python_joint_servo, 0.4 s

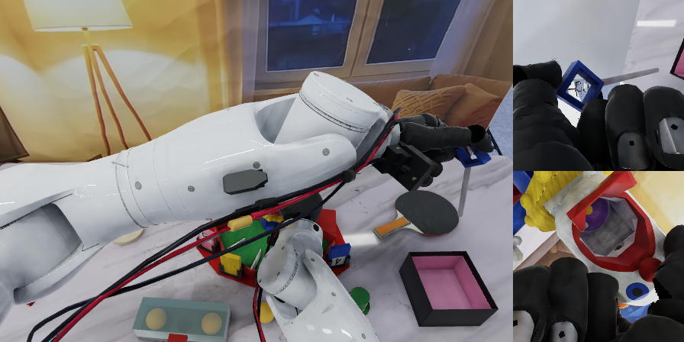R joints -81 -92 63 -79 -41 27 -29, 582 -60 159, 72 53 -45, -58 81 2, 69, tips -77 -84 192, -65 -176 208, -50 -116 104, -25 -109 113, -14 -106 107. L joints 18 -85 -15 -89 -79 38 26, 417 -288 406, -17 -99 1, 65 -12 -75, 32, tips -26 111 211, -7 142 206, -23 116 122, -2 109 119, 11 106 111. Camera 82 -8 695, 72 1 -69, 0 -100 -1
right.servo_j([-1.418, -1.599, 1.103, -1.376, -0.721, 0.479, -0.500])
right.gripper.move(0.069)
right.move_thumb(-0.077, -0.084, 0.192)
right.move_index(-0.065, -0.176, 0.208)
right.move_middle(-0.050, -0.116, 0.104)
right.move_ring(-0.025, -0.109, 0.113)
right.move_little(-0.014, -0.106, 0.107)
left.servo_j([0.310, -1.476, -0.264, -1.550, -1.380, 0.658, 0.449])
left.gripper.move(0.032)
left.move_thumb(-0.026, 0.111, 0.211)
left.move_index(-0.007, 0.142, 0.206)
left.move_middle(-0.023, 0.116, 0.122)
left.move_ring(-0.002, 0.109, 0.119)
left.move_little(0.011, 0.106, 0.111)

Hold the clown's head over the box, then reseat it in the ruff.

right.servo_j([-1.422, -1.581, 1.091, -1.481, -0.737, 0.563, -0.429])
right.gripper.move(0.048)
right.move_index(-0.064, -0.175, 0.208)
left.gripper.move(0.017)
